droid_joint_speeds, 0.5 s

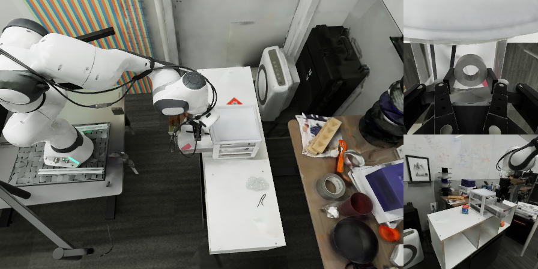R joints -28 11 26 -123 -8 134 3, 563 -21 446, 0 1 -100, 1 -100 -1, 48. Camera 559 -516 1403, 2 45 -89, 100 -6 -1

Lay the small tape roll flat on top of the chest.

[0.04, 0.13, -0.02, 0.49, -0.04, -0.38, 0.00, 0.91]
